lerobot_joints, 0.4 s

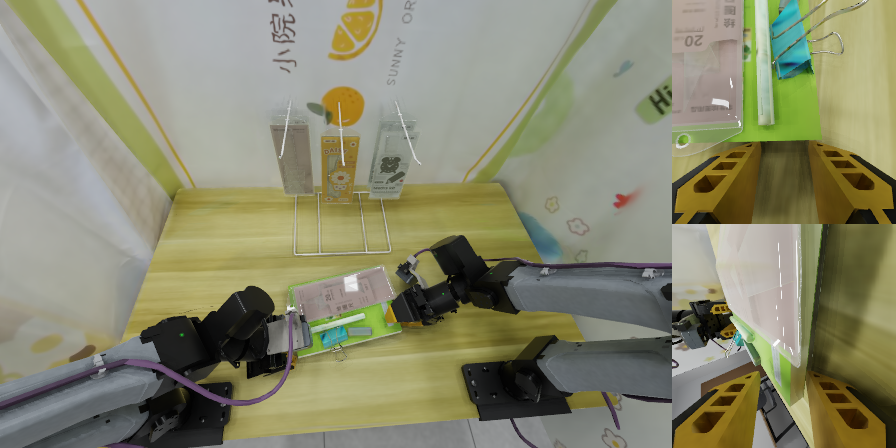R joints 31 81 21 -6 -51 34, 128 -103 35, -18 80 -57, 6 -57 -82, 41. L joints -55 58 15 -15 16 22, 92 121 21, 8 -57 -82, -99 -14 1, 43. Camera -14 54 620, 56 -7 -83, -7 -100 3
{"right_j1.pos": 30.9, "right_j2.pos": 81.1, "right_j3.pos": 21.2, "right_j4.pos": -5.8, "right_j5.pos": -50.9, "right_j6.pos": 33.6, "right_grip.pos": 44, "left_j1.pos": -55.0, "left_j2.pos": 57.7, "left_j3.pos": 14.9, "left_j4.pos": -14.9, "left_j5.pos": 15.5, "left_j6.pos": 22.2, "left_grip.pos": 46}

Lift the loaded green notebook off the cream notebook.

{"right_j1.pos": 26.3, "right_j2.pos": 85.8, "right_j3.pos": 19.1, "right_j4.pos": 2.4, "right_j5.pos": -59.4, "right_j6.pos": 30.8, "right_grip.pos": 43, "left_j1.pos": -55.3, "left_j2.pos": 58.5, "left_j3.pos": 16.4, "left_j4.pos": -13.6, "left_j5.pos": 15.3, "left_j6.pos": 20.4, "left_grip.pos": 45}
